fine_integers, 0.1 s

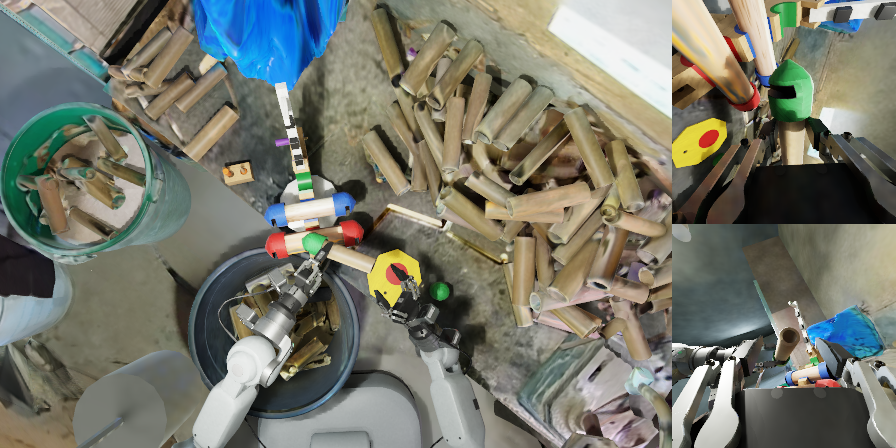R 476 -112 269, 68 53 51, 73 -54 -41, 76. L 544 9 260, 74 -58 -34, 44 2 90, 34. Camera 518 -3 1321, 8 0 -100, -2 -100 0
47585,-11223,26855,-11993,-986,-17797,7582,54412,891,26046,16046,10956,4115,3387

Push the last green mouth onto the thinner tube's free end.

47577,-11221,26841,-12000,-984,-17773,7640,53644,1761,26001,15503,9750,7236,0
